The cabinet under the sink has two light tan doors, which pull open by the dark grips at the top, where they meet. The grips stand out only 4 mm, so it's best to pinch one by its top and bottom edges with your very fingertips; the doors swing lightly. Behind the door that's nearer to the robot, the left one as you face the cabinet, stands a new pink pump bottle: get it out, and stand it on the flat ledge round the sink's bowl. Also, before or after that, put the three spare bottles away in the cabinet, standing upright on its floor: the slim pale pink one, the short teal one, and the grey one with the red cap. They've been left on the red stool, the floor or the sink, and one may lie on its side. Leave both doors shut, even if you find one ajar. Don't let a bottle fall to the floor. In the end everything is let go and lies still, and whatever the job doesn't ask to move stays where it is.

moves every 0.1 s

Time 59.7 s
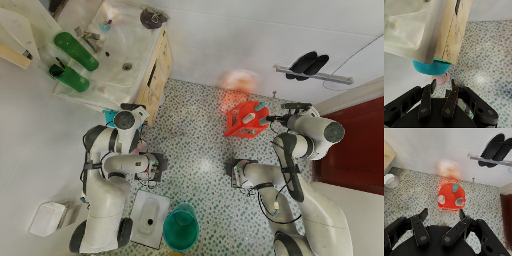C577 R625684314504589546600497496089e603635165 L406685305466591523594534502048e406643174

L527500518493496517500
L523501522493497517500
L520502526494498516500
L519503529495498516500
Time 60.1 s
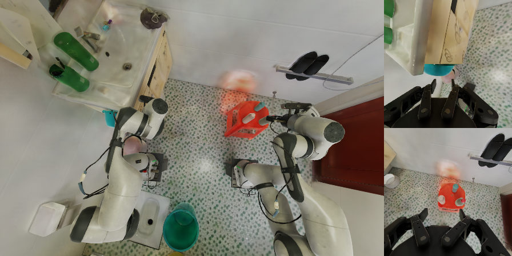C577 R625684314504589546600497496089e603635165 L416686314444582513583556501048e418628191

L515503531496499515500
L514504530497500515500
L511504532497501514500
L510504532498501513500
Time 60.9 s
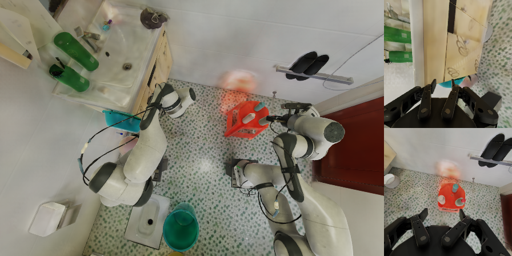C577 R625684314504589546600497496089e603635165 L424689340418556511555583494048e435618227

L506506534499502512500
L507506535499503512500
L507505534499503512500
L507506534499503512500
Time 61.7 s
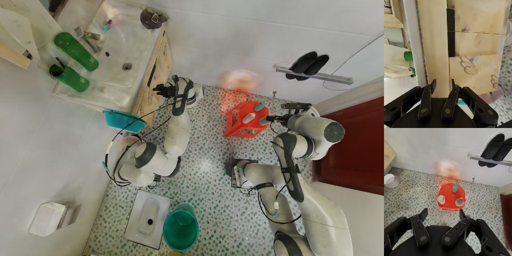C577 R625684314504589546600497496089e603635165 L427695369404524517522597489048e461640249

L500512532501503510500
L498515531502502509500
L496517530503501508500
L494518529504501507500
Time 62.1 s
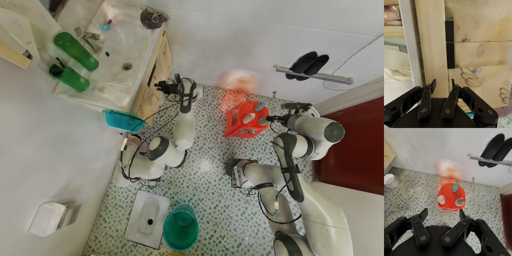C577 R625684314504589546600497496089e603635165 L426702381403510520509599492048e468653257

L496513517502501504500
L497511512502501503500
L497510510503501502500
L494513514503501503500
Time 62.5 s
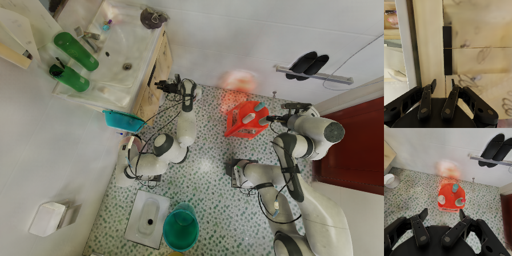C577 R625684314504589546600497496089e603635165 L424706386402505521504600495048e470660261

L495511511
L498507507501500501500
L498505505502500501500
L497507505
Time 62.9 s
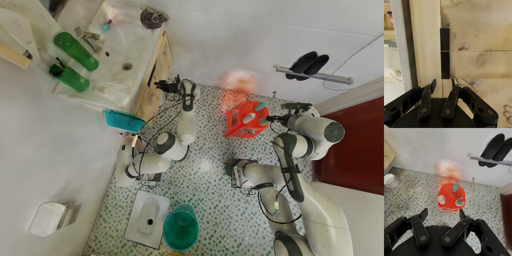C577 R625684314504589546600497496089e603635165 L422710390402501522501600497048e470665265

L498508506501501501500
L498505505
L497505505502500501500
L497506505
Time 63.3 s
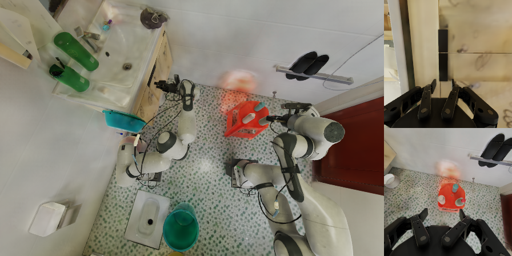C577 R625684314504589546600497496089e603635165 L421712392403500522500600499048e471667266

L499505505
L501502502
hold
hold
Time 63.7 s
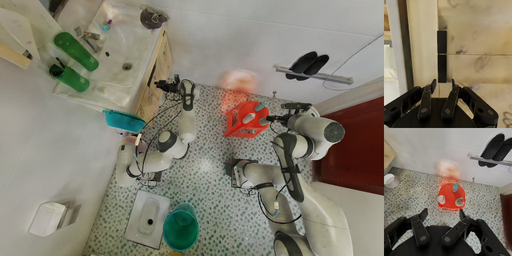C577 R625684314504589546600497496089e603635165 L421712393403500522499600500048e471668267

hold
L490497501
L483494503
L484495504
L488497504
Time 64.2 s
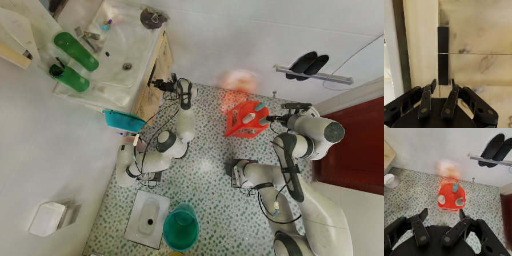C577 R625684314504589546600497496089e603635165 L415711393402500522500600500048e470667267

L490497503
L488497504
L492498503
L495499502
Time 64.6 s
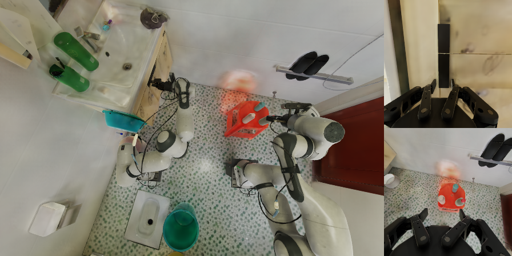C577 R625684314504589546600497496089e603635165 L412710394402500522500600500048e470667268

L494500502
L493499502
L493500502
L494500502
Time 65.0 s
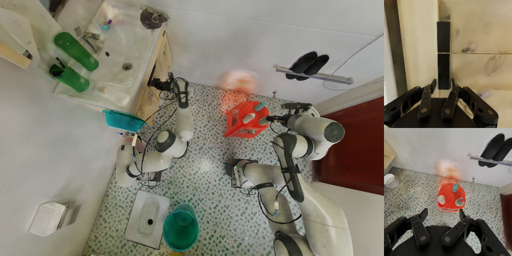C577 R625684314504589546600497496089e603635165 L409710395402500522500600499048e470667268

L494500502
L496499502
L499499502
L500500501500501500460
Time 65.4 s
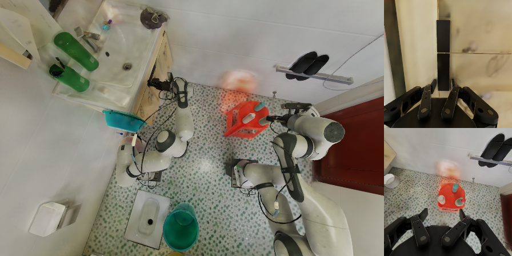C577 R625684314504589546600497496089e603635165 L408710395402500522500600499046e470667268

L500500501500501500460
L499500501500501501460
L498500501500500500465
L498501501500500500466
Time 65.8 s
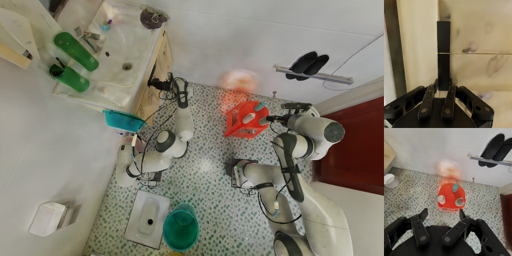C577 R625684314504589546600497496089e603635165 L409710395403500523500600499034e470666268

L498501501500500500466
L498501501
L498501501
L498501501
L498501501
L498501501
L498501501
L498501501
L498501501
L498501501
L498501501
L498501501
L498501501
L510501497500505500490
L522501494500510500490
L534500489500514500490
